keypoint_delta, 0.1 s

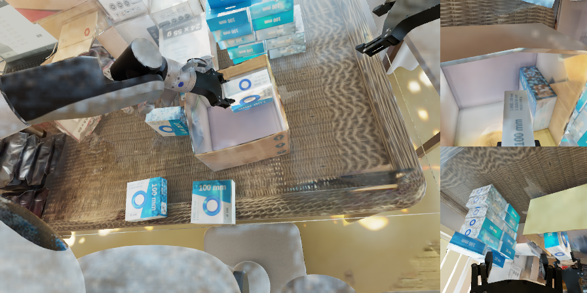R 179 400 366, -45 77 46, -49 22 -84, 69. L -131 510 361, 42 87 27, -17 -21 96, 45. Camera 718, -26 89 37, 96 28 0

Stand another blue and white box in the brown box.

R500500500500500500500500500 L500515501507509457492490543
